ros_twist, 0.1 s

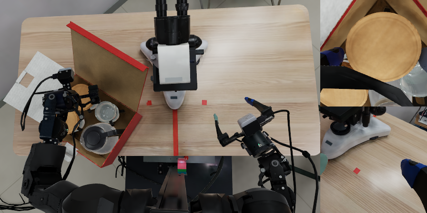R 240 -167 202, 81 43 -39, 51 -85 11, 100. L 290 340 124, 23 10 -97, 19 -98 -5, 100. Camera 143 -4 926, 14 7 -99, 1 -100 -7

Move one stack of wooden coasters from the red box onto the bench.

right_twist: {linear: {x: 0.000, y: 0.000, z: 0.000}, angular: {x: 0.00, y: 0.00, z: 0.00}}
right_gripper: {position: 0.100}
left_twist: {linear: {x: -0.001, y: 0.002, z: -0.050}, angular: {x: 0.00, y: 0.00, z: 0.00}}
left_gripper: {position: 0.100}
